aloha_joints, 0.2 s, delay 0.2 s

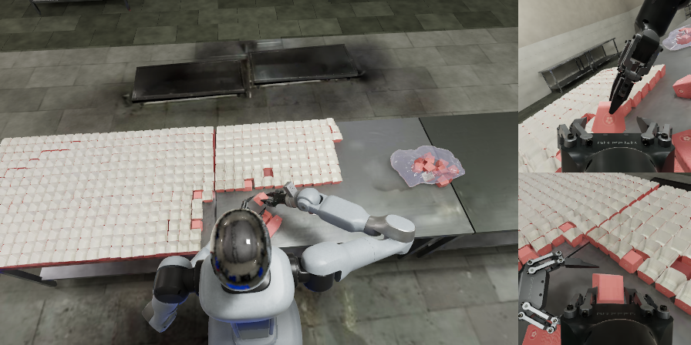R joints -12 23 -52 118 74 -29 3, 440 -96 156, 43 59 -69, 73 -68 -12, 41. L joints 81 -68 4 -114 12 15 4, 425 -72 143, 75 -62 -24, -66 -66 -36, 79. Camera -186 -28 1428, 52 -4 -85, -7 -100 0
[1.407, -1.178, 0.076, -1.986, 0.208, 0.269, 0.071, 0.78, -0.216, 0.403, -0.904, 2.056, 1.294, -0.503, 0.047, 0.41]

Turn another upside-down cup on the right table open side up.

[1.407, -1.178, 0.076, -1.986, 0.208, 0.269, 0.071, 0.79, -0.212, 0.403, -0.916, 2.087, 1.305, -0.503, 0.084, 0.38]
